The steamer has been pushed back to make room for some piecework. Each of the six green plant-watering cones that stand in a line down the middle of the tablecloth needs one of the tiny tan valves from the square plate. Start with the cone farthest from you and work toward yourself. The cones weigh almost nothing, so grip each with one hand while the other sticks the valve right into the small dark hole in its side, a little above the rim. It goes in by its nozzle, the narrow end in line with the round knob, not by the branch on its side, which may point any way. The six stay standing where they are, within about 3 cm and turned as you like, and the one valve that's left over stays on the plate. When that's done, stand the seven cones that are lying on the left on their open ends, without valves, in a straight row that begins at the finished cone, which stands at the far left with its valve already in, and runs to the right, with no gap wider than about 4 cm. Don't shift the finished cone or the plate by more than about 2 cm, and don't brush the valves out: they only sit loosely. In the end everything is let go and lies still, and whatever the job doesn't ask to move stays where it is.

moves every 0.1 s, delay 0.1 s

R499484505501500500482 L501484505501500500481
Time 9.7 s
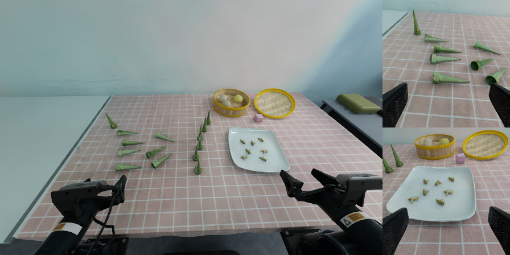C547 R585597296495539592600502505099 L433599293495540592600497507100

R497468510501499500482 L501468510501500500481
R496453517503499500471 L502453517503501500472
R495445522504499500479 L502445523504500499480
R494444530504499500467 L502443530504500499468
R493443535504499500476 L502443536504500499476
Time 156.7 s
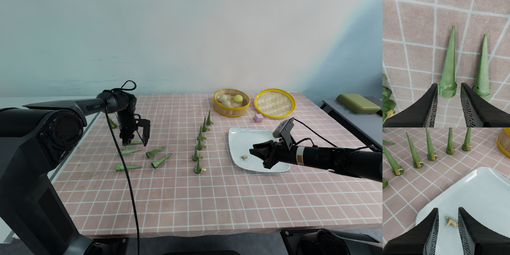C547 R558603322445561556571500570023 L426617345470596502513506401027

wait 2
L500508501497502500500
L500516502495503501500
L500520502494503501500
L499520501494503501500
L499515501496502500500
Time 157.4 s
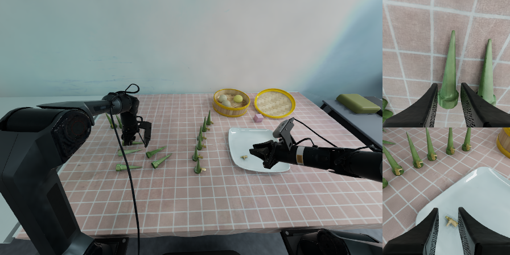C547 R558603322445561556571500570023 L426623346470595497511501401027

L499511500
L500507500
L500504501
L500503501
L500502501
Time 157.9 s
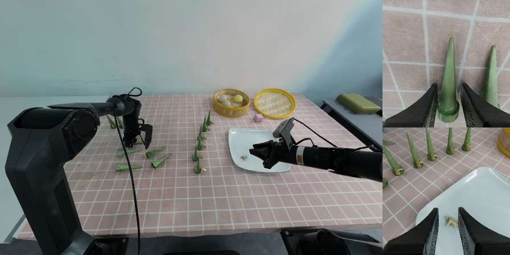C547 R558603322445561556571500570023 L426626346469595494510497401027

L500502502501501500472
L500502501501501500472
L500502501501501499483
L500502501500500499483
L500502500500500500483
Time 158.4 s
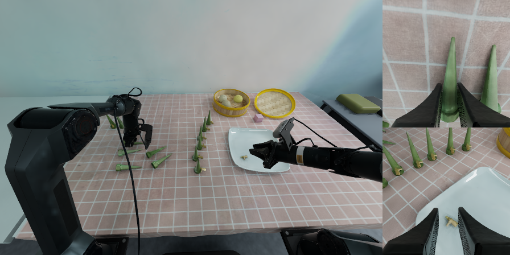C547 R558603322445561556571500570023 L426626346469595495509497400017

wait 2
L500491501507497498490
L500480503514494495490
L500476506519491493490
L500474508522489492490
L500480510522487491490
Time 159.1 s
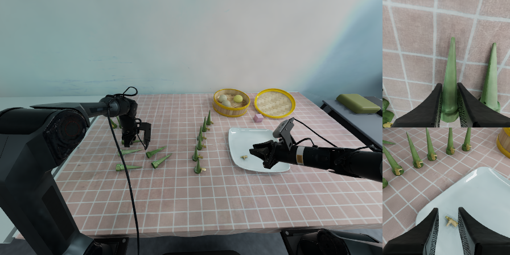C547 R558603322445561556571500570023 L427622347473596507513511401017

L501485510521486490490
L501488511520485489490
L500489511519485489490
L500489512519485488490
L500489513519485488490
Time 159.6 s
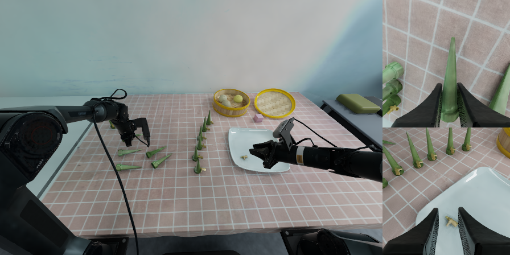C547 R558603322445561556571500570023 L427619351482594529531533411017

L500489513519485487490
L500488513519484487490
L500488514519484486490
L500488514519484486490
L499487514519485486490
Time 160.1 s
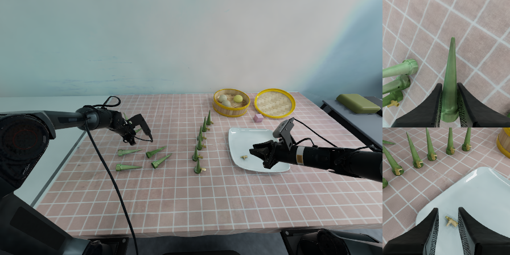C547 R558603322445561556571500570023 L428618355489587548552546428017

L499487514519485485490
L498486515519485485490
L498486515519485484490
L497486515519486484490
L498487515518486483490
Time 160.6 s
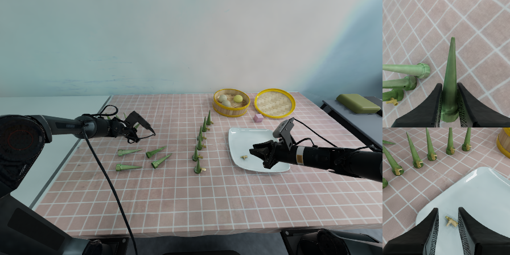C547 R558603322445561556571500570023 L428616360493575566573549452017

L498488515518488483490
L498491514517488484490
L497491513517488483490
L497491514516488483490
L496491514517488482490
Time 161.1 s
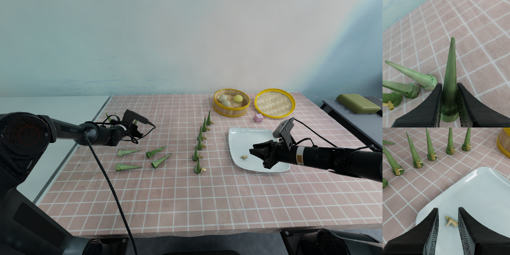C547 R558603322445561556571500570023 L429613366497559581588541474017

L496490514517488482490
L496491514517489482490
L496491514517490482490
L496493516517490482490
L496495516517491482490
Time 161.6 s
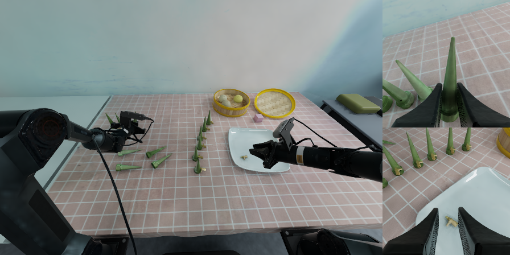C547 R558603322445561556571500570023 L428612371497541591597523493017

L495495512513493487490
L497495512510495491490
L498495512508497493490
L498496512508497493490
L499497512507497494490
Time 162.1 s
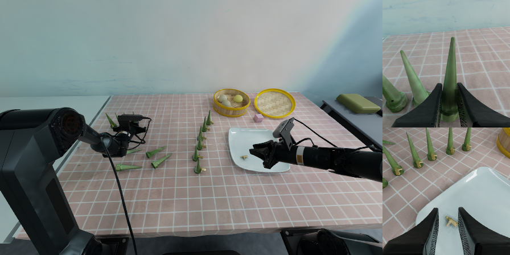C547 R558603322445561556571500570023 L427614375495530595600509502017

L499497512507497494490
L499496512507497494490
L499495510507498495490
L499493508505498496490
L499492506504498497490
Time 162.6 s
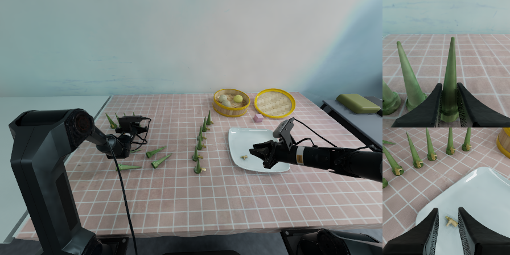C547 R558603322445561556571500570023 L427616377495524597600503505017

L499491506503499498490
L499492506503499499490
L499492505503499499490
L499494504
L500496502
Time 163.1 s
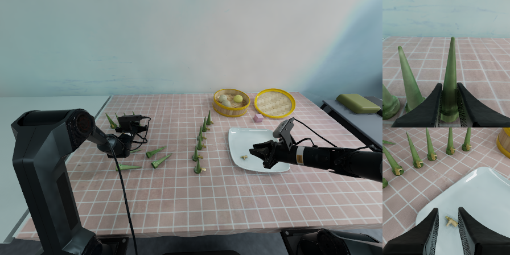C547 R558603322445561556571500570023 L427615378494522597600502505017

L500497501
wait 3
L500502500
L500504500
L500505500
L500506500
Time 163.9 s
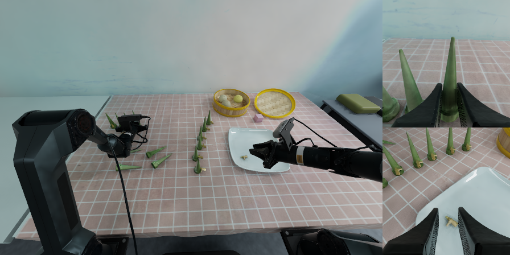C547 R558603322445561556571500570023 L427615379494521598600501506017

L500505500
L500504500
L500503500499500500514
L500502500499500500514
L500502500499500500511
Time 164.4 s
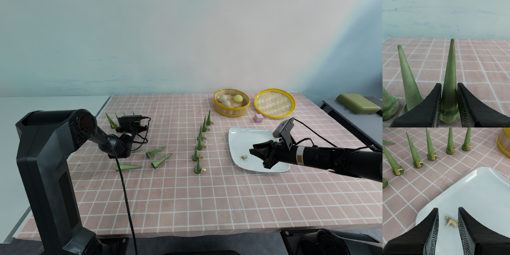C547 R558603322445561556571500570023 L427616379494521598600501506024

L500503499
L500503499
L500503499
L500503499
L500502499
L501497485494501503500
L501493471488502507500
L502491469488503508500
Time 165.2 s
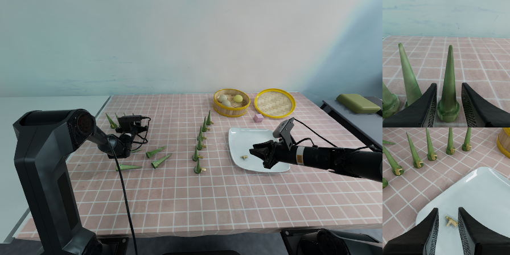C547 R558603322445561556571500570023 L427616377494524597600502506029

L501487471487505511500
L500485471486506514500
L500484472484508517500
L498485474484509519500
L497488475484509519500
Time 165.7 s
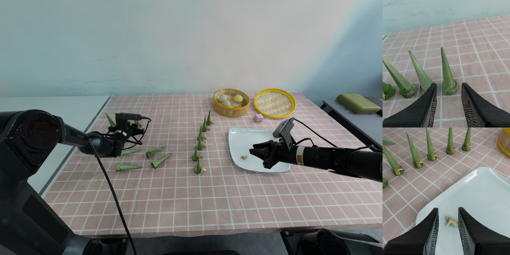C547 R558603322445561556571500570023 L428609366495541591598518497029

L497491476484509518500
L497495476483510518500
L497496477483510518500
L496496479484511518500
L496495481484511517500
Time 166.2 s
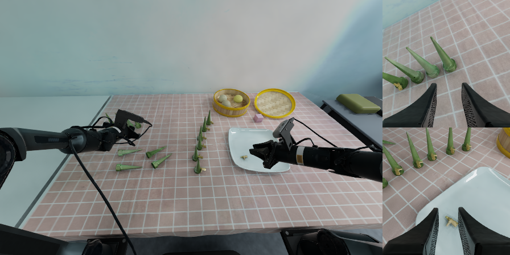C547 R558603322445561556571500570023 L428607356495561579590537478029

L497496481484511516500
L496497481483511517500
L497499482483512516500
L498499483484512515500
L499500483484512513500
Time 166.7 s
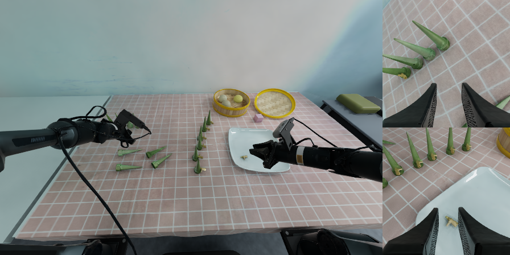C547 R558603322445561556571500570023 L427607349491577563576546455029

L499500484484511511500
L499501484483511511500
L499502484483511511500
L499504484482510510500
L498507484482511511500
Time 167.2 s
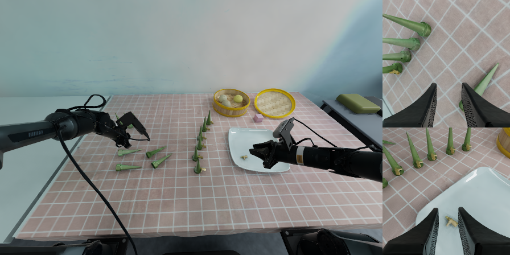C547 R558603322445561556571500570023 L427608342487588546562543435029

L497509484481511511500
L496509485480512511500
L496509486480511510500
L496509486480511510500
L496510488480511509500
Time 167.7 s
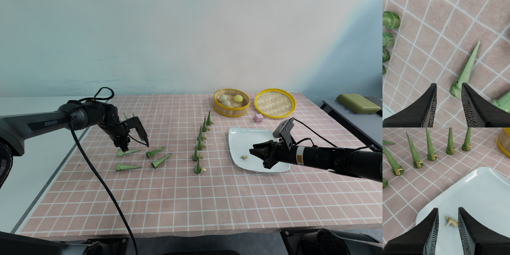C547 R558603322445561556571500570023 L427611337481595524548530417029

L496510490482510508500
L496508492485508507500
L496507494487507506500
L496507495488506505500
L496508496488506505500
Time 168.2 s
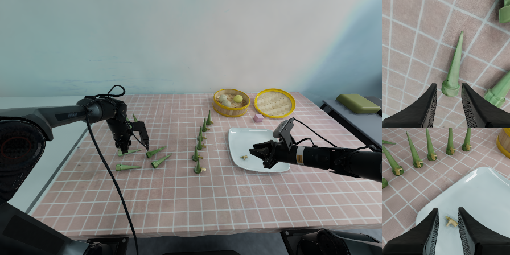C547 R558603322445561556571500570023 L427615334476597507537515408029

L496508496489506505500
L496505497492504504500
L496501497495503503500
L496499498497502503500
L496499498498502502500
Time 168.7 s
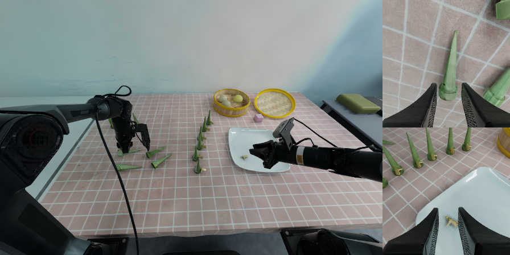C547 R558603322445561556571500570023 L427617334474596498533507406029

L496500498498502502500
L496500498499502502500
L496499499
L497500499
L499500498
